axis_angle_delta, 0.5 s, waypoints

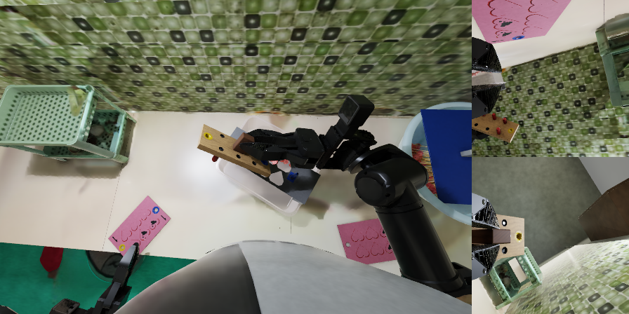R 276 55 236, 0 99 17, 87 8 -49, 18. L 7 359 76, 97 -25 6, -12 -23 97, 13. Camera 144 44 607, 26 8 -96, 6 -100 -6

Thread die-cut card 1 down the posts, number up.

right position: 0.0 0.0 0.0; gripper: 0.0
left position: -6.0 2.0 -2.4; rotation: -0.40 0.06 0.91 27.9; gripper: 1.2
